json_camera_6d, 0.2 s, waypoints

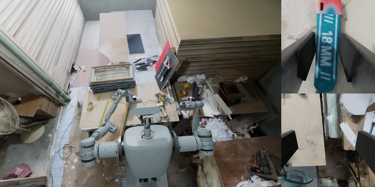R 441 173 1358, -2 25 97, 100 -1 2, 88. L -62 88 1513, 50 35 79, 18 85 -49, 32. Camera 1375, -1 -50 -87
{"right": {"position": [0.441, 0.173, 1.358], "rotation": [-0.012, -0.967, 0.254, 1.000, -0.007, 0.022], "gripper": 0.088}, "left": {"position": [-0.062, 0.088, 1.513], "rotation": [0.847, -0.388, -0.363, 0.180, 0.853, -0.490], "gripper": 0.032}}

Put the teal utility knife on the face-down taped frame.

{"right": {"position": [0.441, 0.171, 1.357], "rotation": [-0.012, -0.968, 0.253, 1.000, -0.007, 0.020], "gripper": 0.088}, "left": {"position": [-0.064, 0.073, 1.493], "rotation": [0.847, -0.388, -0.365, 0.181, 0.854, -0.488], "gripper": 0.000}}
